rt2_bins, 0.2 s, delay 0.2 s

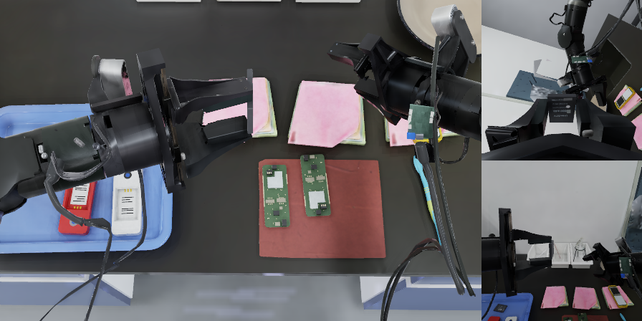R 361 -141 281, 62 58 -53, 17 56 81, 62. L 228 6 424, 33 -94 -10, -30 0 -95, 33. Camera 5 -2 854, 38 1 -93, 0 -100 -1

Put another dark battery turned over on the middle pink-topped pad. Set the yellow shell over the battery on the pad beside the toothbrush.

0 111 141 150 154 132 133 66 128 128 128 128 128 128 255
